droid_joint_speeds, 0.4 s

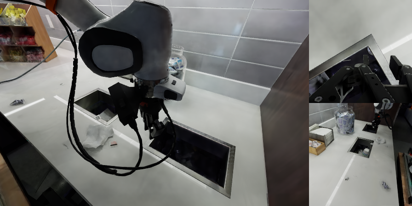R joints -33 22 -9 -112 5 135 -16, 463 -407 60, 0 1 -100, 49 87 1, 39. Camera 231 -575 399, 67 44 -60, 57 -82 3

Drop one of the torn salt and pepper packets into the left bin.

[0.09, -0.30, -0.04, -0.46, -0.06, 0.17, 0.27, 0.55]
